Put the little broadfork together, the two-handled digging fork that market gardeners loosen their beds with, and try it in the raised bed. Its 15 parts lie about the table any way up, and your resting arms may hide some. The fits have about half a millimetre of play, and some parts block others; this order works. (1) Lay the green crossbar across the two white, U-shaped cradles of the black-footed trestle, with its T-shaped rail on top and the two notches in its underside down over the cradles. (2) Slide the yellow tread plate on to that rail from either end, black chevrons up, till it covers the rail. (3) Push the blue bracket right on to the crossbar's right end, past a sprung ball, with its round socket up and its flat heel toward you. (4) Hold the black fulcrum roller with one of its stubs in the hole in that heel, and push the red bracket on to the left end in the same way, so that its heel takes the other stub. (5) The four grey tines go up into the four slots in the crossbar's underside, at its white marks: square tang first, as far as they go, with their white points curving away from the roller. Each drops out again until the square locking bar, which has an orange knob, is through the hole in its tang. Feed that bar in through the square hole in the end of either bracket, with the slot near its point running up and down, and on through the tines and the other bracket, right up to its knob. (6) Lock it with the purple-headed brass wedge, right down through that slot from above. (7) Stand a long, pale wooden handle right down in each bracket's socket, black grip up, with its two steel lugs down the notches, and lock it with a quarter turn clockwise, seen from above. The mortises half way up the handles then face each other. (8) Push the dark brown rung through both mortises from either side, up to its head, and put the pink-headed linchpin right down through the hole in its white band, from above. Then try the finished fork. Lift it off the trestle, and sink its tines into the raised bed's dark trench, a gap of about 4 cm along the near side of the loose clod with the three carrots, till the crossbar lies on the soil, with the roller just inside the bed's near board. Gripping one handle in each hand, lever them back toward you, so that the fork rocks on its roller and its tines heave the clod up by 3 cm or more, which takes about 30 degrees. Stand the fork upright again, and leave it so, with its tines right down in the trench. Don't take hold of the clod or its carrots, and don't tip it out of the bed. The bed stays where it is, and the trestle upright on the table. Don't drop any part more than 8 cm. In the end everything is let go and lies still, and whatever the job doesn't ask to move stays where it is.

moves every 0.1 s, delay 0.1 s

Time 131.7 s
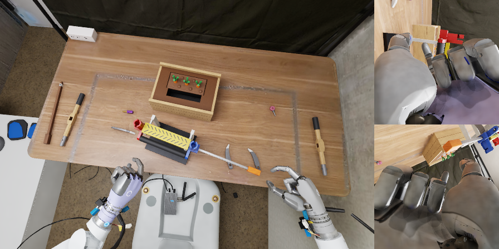C574 R571667249422551538457502410030e573645118 L444687266468550581562447557023e359626176

L463522554489489498500e502502511
L464522555485488493500
L466524555482487489500
L476520551478486481500
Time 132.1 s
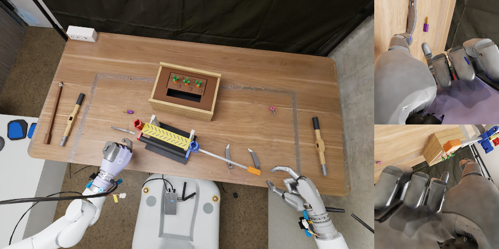C574 R571667249422551538457502410030e573645118 L430699286460569561548459578023e360626182

L484517546473485475500
L501503532472489472500
L513490521474493471500e505502515
L510488512486497483500e504506506
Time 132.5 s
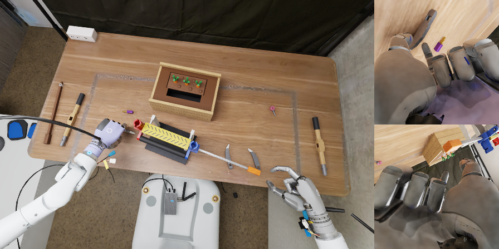C574 R571667249422551538457502410030e573645118 L427707298483597519522485596023e362626190

L499492509498498495500
hold
L499502499
hold
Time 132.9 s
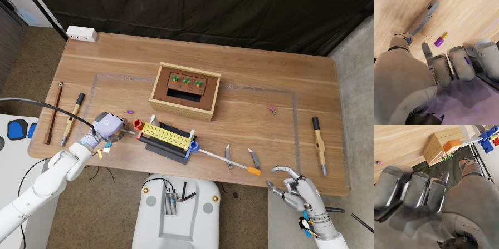C574 R571667249422551538457502410030e573645118 L429704301492599512519490598023e363627191

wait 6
L500511501
L499521503
L499527503
L499526504
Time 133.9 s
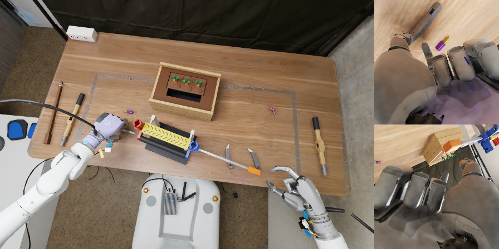C574 R571667249422551538457502410030e573645118 L428710301492599512519489598023e364630191

L500517503500499500492
L500509501499499500492
L501502501500500500481
L500501501500500501485
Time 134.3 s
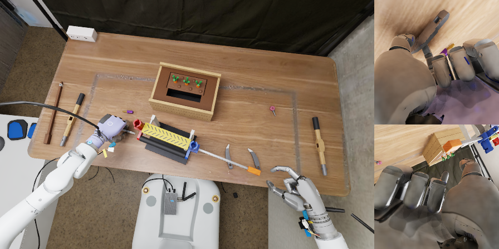C574 R571667249422551538457502410030e573645118 L428715302492599512518490598011e366634192

hold
hold
hold
L501495499
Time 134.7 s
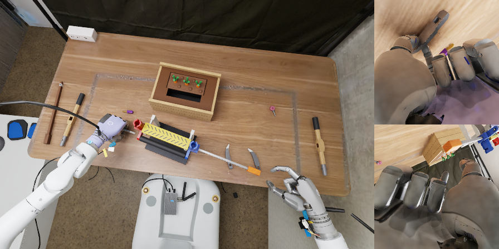C574 R571667249422551538457502410030e573645118 L428715303492599512518490598005e366634192

L500489499
L500476500
L500466502
L501476502
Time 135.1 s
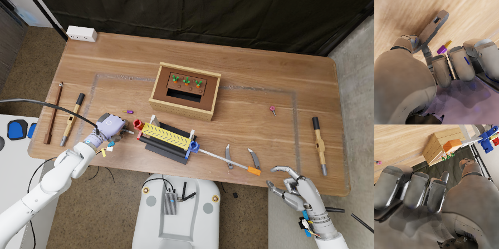C574 R571667249422551538457502410030e573645118 L428710302491599511518491598005e365631192

L500490502
L500500499
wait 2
R498513501498500501505 L488485508509501503497
R497526503497500502505 L476471517517502506497
